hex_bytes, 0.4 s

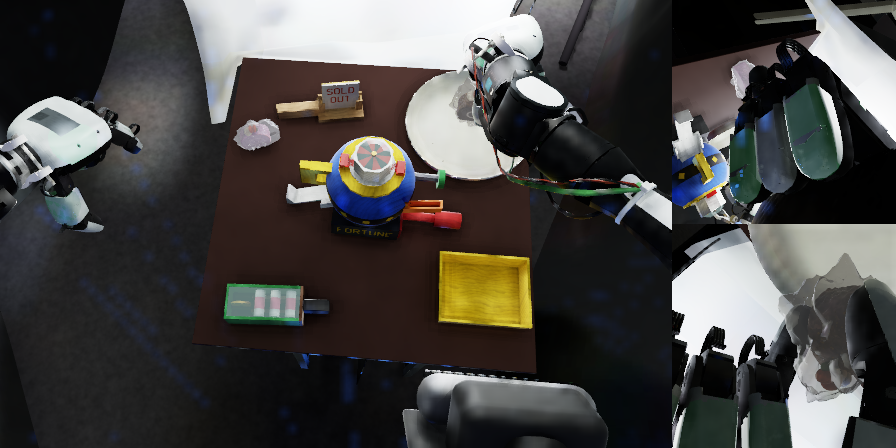R 211 662 424, -37 93 3, -9 0 -100, 24, tips 46 95 67, 47 47 72, 21 76 6, 35 74 -10, 48 73 -25. L -304 676 314, 50 85 -15, 33 -3 94, 97, tips 27 -131 74, 27 -7 78, 20 -73 13, 36 -71 1, 49 -73 -16. Camera 767, 0 94 35, 100 0 0

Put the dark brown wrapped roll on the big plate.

92E77F8F98427DE89CE9C800800800800800800800800800800800800800800800800800800800800800000800800800800800800800800800800800800800800800
